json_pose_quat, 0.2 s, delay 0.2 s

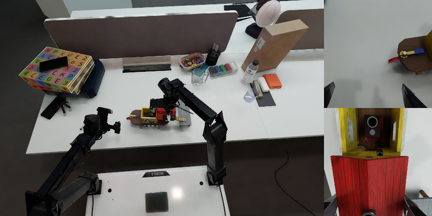R 339 -87 128, 2 17 -99, 99 -10 0, 80. L 306 214 141, 72 -23 -65, -31 -95 -1, 87. Camera -124 -36 981, 50 -3 -87, -7 -100 -1
{"right": {"position": [0.339, -0.087, 0.128], "rotation": [0.058, -0.739, -0.668, -0.064], "gripper": 0.080}, "left": {"position": [0.306, 0.214, 0.141], "rotation": [0.063, 0.898, -0.145, 0.411], "gripper": 0.087}}

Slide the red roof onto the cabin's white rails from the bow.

{"right": {"position": [0.340, -0.079, 0.125], "rotation": [0.061, -0.743, -0.664, -0.063], "gripper": 0.068}, "left": {"rotation": [0.062, 0.898, -0.144, 0.410]}}
